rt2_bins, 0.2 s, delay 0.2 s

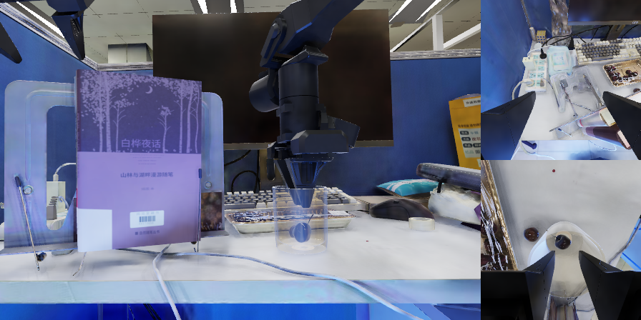R 408 -60 73, 0 0 -100, -98 -18 0, 30. L 349 284 280, 76 -1 -65, 0 -100 1, 86. Camera -43 5 117, 100 5 3, 5 -100 -2

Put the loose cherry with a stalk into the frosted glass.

0 120 124 149 136 113 128 113 128 128 128 128 128 128 0
